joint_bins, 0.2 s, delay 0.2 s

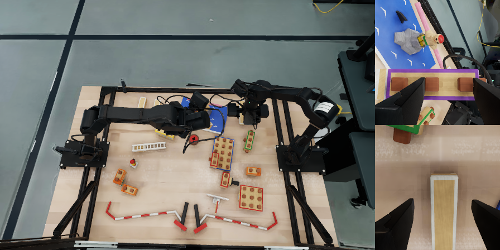R joints -43 98 59 -51 1 -132, 200 -249 51, 1 0 -100, 3 100 0, 54. L joints 2 112 106 -54 -42 -130, 123 -11 243, 68 -35 -64, 48 -45 75, 45. Camera -307 13 1034, 42 1 -91, 2 -100 0

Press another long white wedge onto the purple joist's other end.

128 131 124 134 128 128 171 128 128 128 128 128 128 0
